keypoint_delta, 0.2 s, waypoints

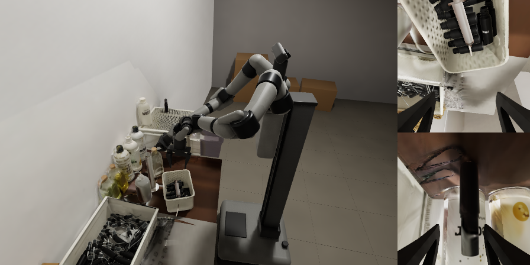R -252 896 1147, -70 70 12, -16 1 -99, 46. L -96 761 835, -9 94 -34, 99 6 -10, 64. Camera 982, 0 56 83, 100 0 0

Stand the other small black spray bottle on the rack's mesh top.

R495502498498502496500499487 L498500500507499500498499499
